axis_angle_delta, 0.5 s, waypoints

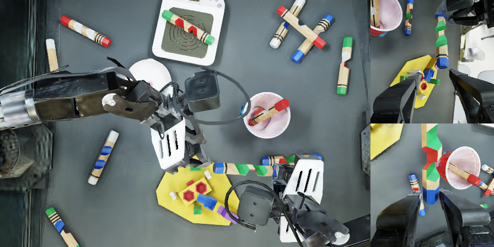R -42 -144 183, 39 23 -89, 92 -14 36, 22. L 0 -3 232, -37 -62 -69, -80 -16 57, 38. Camera 7 -5 863, 7 6 -100, 0 -100 -6

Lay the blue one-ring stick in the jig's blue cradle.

right position: 0.3 0.7 0.8; rotation: 0.82 0.02 -0.58 1.8; gripper: 0.0
left position: -0.5 0.2 1.3; rotation: -1.00 -0.02 -0.07 1.5; gripper: 3.8
